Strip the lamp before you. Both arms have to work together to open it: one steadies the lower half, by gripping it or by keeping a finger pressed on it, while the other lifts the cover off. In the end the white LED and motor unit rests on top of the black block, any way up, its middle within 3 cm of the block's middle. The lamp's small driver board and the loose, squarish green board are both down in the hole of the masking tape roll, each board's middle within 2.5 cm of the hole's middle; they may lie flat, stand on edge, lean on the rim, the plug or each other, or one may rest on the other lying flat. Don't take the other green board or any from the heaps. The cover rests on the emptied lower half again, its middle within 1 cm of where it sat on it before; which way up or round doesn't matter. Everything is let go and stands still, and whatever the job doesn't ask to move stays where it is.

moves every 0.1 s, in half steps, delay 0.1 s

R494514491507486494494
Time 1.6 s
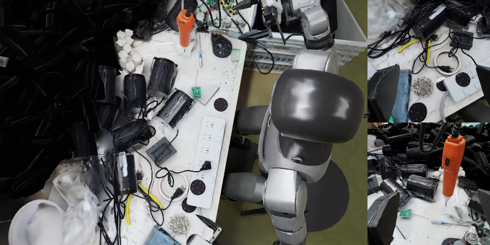C577 R536703367405526484484503599080e597712339 L505709235437559551559495580080e566706220

R487530483515474488494
R481540476522464482491
R483544474524462481494e518472530
R483542474524460481491e520466536
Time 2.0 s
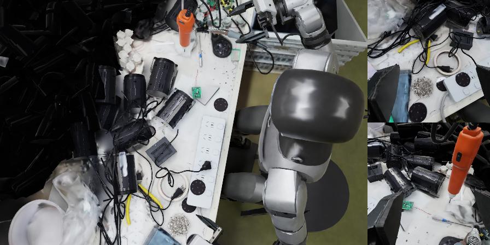C577 R533709363412537471467495594070e598710342 L505709235437559551559495580080e566706220

R482542472520460482493
R478538473519462485490
R483542475520462482493
R484542477522462482491e493466545
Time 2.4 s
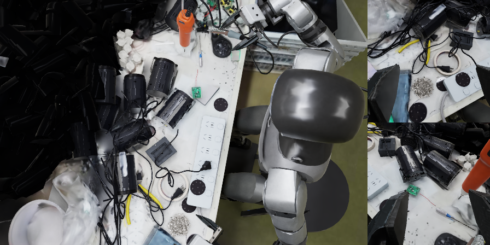C577 R530716359425550457445489583058e598705349 L505709235437559551559495580080e566706220

R484542477524462481494e492460548
R483542474523462484492
R480542472519462485495
R481546476521462484489
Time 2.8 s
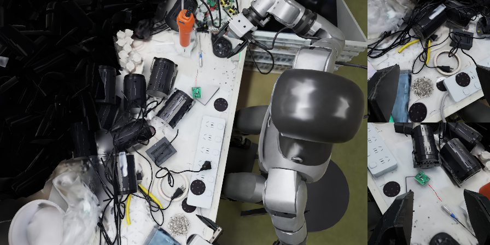C577 R527724354442564449426486566048e595700357 L505709235437559551559494580080e566706220

R481548476522462482491e459474542
R483552475522462482494e457472540
R481552474524462481500
R478554471520464482500
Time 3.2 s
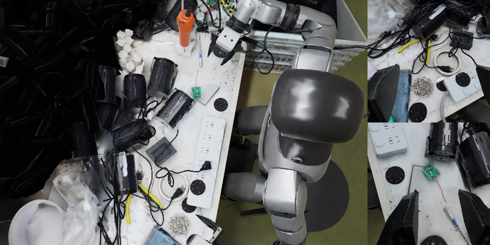C577 R524732349463576447411488544040e586698363 L505709235437559551559494580080e566706220

R478556473522464482500
R481560474524464481500
R481562474524462481500e425500507
R481558474522464482500e426500503
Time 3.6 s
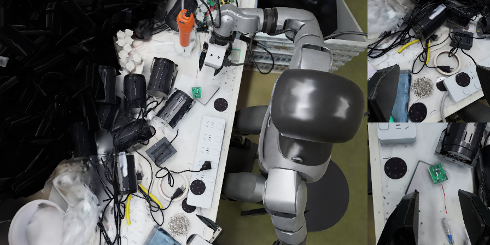C577 R519742343482585451403492522040e575699365 L505709235437559551559494580080e566706220

R487552481520470482500
R488544485517476485500
R492526492511486493500
R489518497509488496500
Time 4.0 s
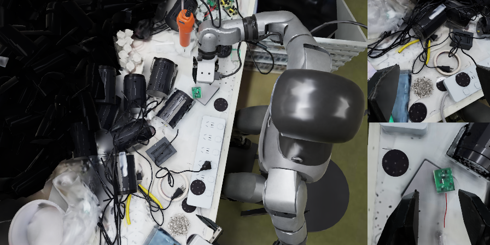C577 R518750339498590457400501506039e565699364 L505709235437559551559494580080e566706220

R487512497508488498500e471490499
R481510492508488498500e465488499
R486508493506490498500
R486506493504494499500
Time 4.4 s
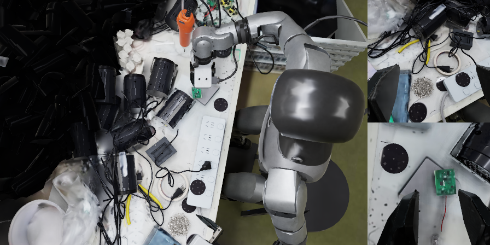C577 R517753339504592462400504499039e560699363 L505709235437559551559494580080e566706220

R484504494502494499500
R483502498504494501500
R483502498504494501500
R485500498504494501500
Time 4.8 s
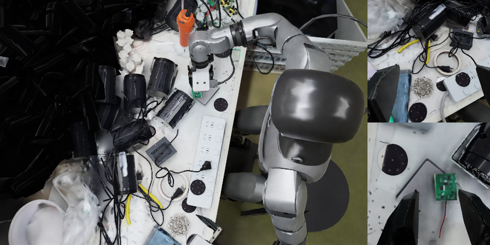C577 R517755338508593463400506496039e558699362 L505709235437559551559494580080e566706220

R483498498503494503500e482486503
R486494502e487484506
R487492499
R487492499
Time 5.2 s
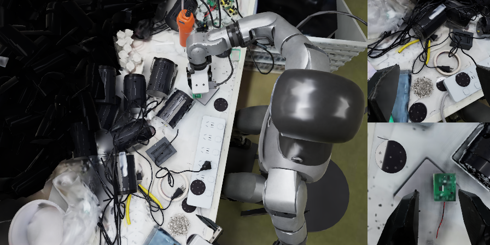C577 R516756337510593465401507493039e556698362 L505709235437559551559494580080e566706220

R485490500
R484488500
R488490501
R490492501
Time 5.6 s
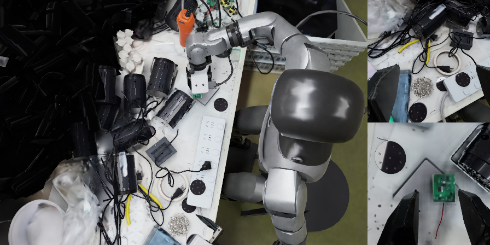C577 R515756337508593465400506493039e555698362 L505709235437559551559494580080e566706220

R494494502
R496496501
hold
hold
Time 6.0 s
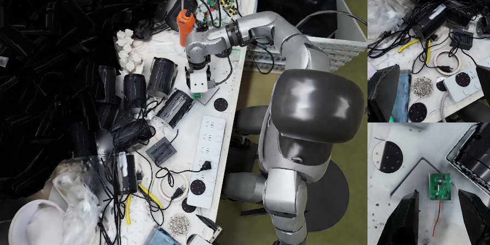C577 R515755338507593465400505493039e555698362 L505709235437559551559494580080e566706220

hold
R498518501
R496534501
R497548503
R501552504
R503542503
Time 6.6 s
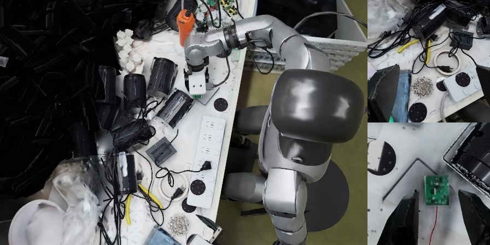C577 R513761337506593464400504493039e554700360 L505709235437559551559494580080e566706220

R503534503
R505520503
R504512501
R504506501
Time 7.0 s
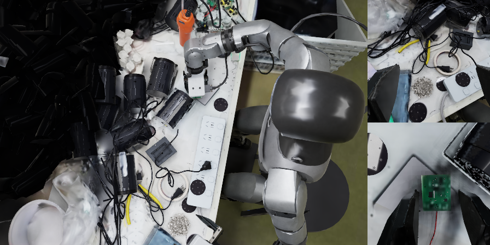C577 R513764337506593464400504493039e552701358 L505709235437559551559494580080e566706220

R504506501
R504506501501498498475
R506506500501498498475
R504504499501498498484
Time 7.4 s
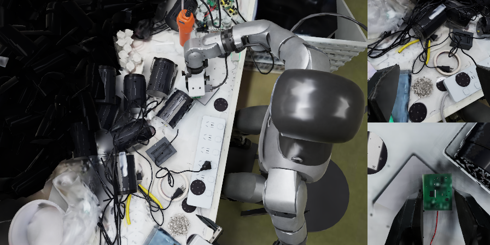C577 R513765338507593465400505493031e552701358 L505709235437559551559494580080e566706220

R504504499501500498484
R504504499501500498484
R504494499
R504484499
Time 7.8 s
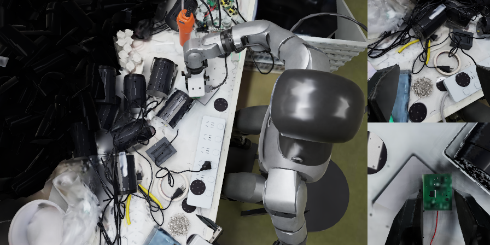C577 R513765338507593465400505493031e553701359 L505709235437559551559494580080e566706220

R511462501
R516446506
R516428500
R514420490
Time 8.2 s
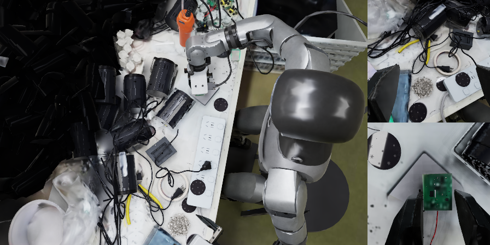C577 R517758339509594467401507493031e555698362 L505709235437559551559494580080e566706220

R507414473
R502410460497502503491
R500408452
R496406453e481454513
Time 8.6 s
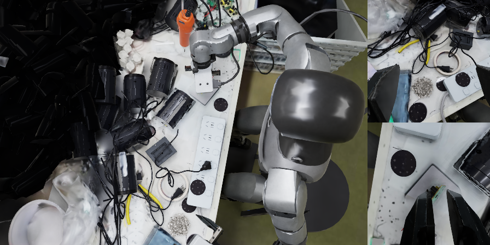C577 R518744333508594466400506492015e557694365 L505709235437559551559494580080e566706220

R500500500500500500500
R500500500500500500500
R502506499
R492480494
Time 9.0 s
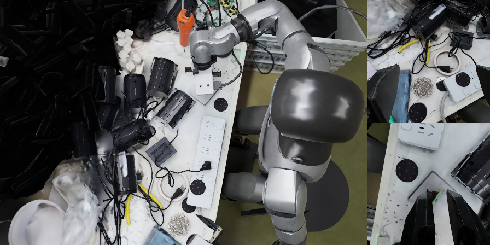C577 R517741331508594466400505492015e556691366 L505709235437559551559494580080e566706220

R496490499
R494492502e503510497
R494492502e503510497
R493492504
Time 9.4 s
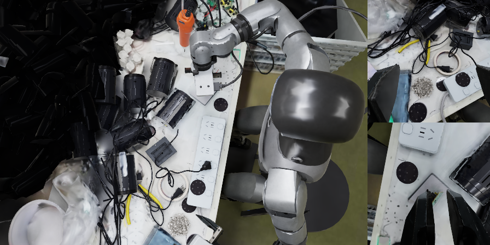C577 R518740331508593465400506492015e556691366 L505709235437559551559494580080e566706220

R495494505
hold
hold
hold
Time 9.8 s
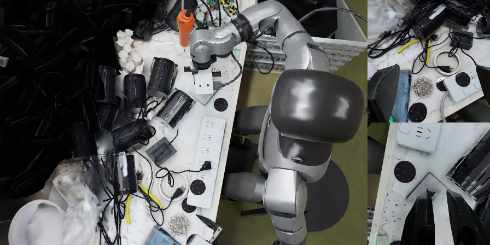C577 R517739331507594466400505493015e556692366 L505709235437559551559494580080e566706220

hold
hold
hold
R498514509500514500500
R492528519501530502500
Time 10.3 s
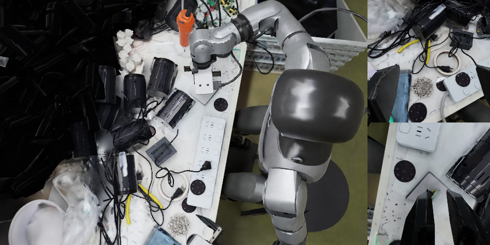C577 R517740332507594465400505494015e557692366 L505709235437559551559494580080e566706220

R487536528503542503500
R483536531503546503500
R483536531503546503500
R486536533503546503500
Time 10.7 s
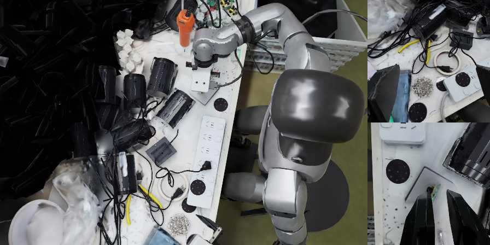C577 R515746336497594466402504519015e560695365 L505709235437559551559494580080e566706220

R486536533503544503500
R486536533503544503500
R487542530503540503500
R491550527503538503500
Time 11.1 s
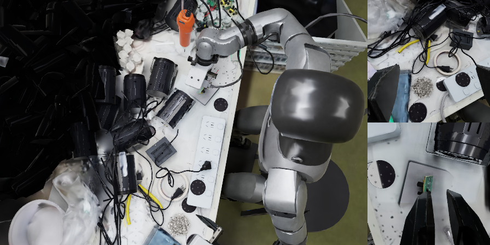C577 R513753341487594469410502543015e563699364 L505709235437559551559494580080e566706220

R498550517502524501500
R504546507502512501500
R514528498
R524516488
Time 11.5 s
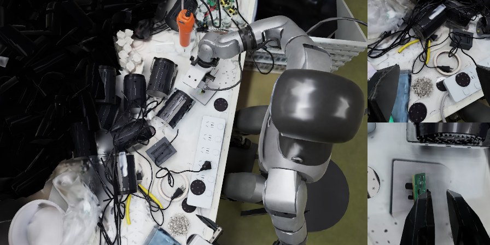C577 R513761343483594472415501553015e565702362 L505709235437559551559494580080e566706220

R527504485502498499504
R524500488
R520500491
R516500492502500499522
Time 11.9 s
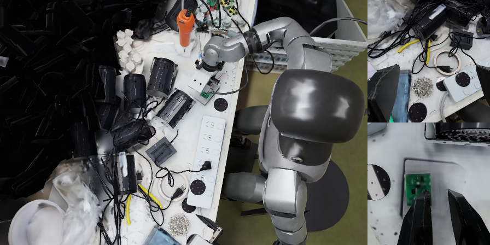C577 R517761340483594471415501552018e567703362 L505709235437559551559494580080e566706220

R513498494502500499521
R513496494502500499512
R514496496
R514498496
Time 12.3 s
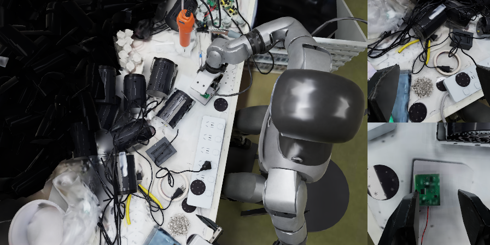C577 R519760339483594472415501553039e569703362 L505709235437559551559494580080e566706220

R512498497
R508498498
R506500498
R504502501
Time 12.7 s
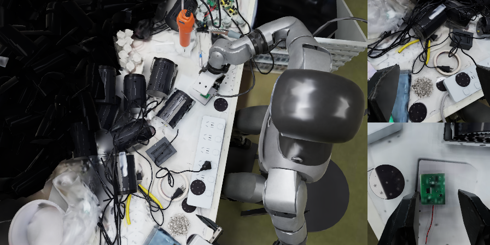C577 R520760338483594472415500553039e570703362 L505709235437559551559494580080e566706220

R504502501
R504502501
R504502501
R504502501
R504502501
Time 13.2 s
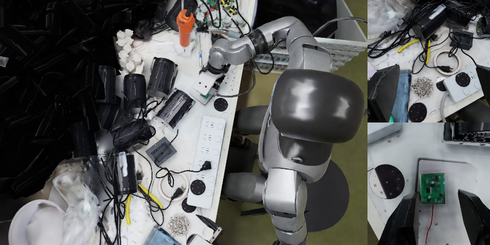C577 R520760338483594472415500553039e570703362 L505709235437559551559494580080e566706220

hold
hold
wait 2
R499512498503500497500
R500524494507500494500
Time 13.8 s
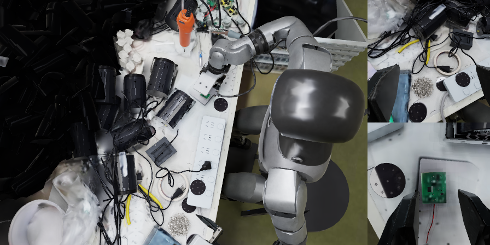C577 R521760338484595473415500552039e569703362 L505709235437559551559494580080e566706220

R498528494507500494500
R499524498
R500514500
R498506499
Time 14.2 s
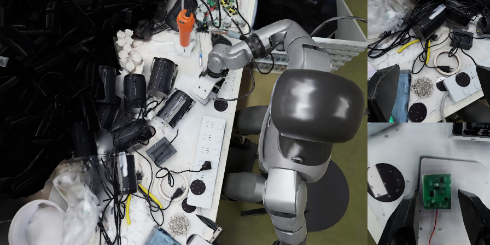C577 R521764338486596476415501553039e568704361 L505709235437559551559494580080e566706220

R497500497
R497500497
R497500497499500502476
R497500497499500502476
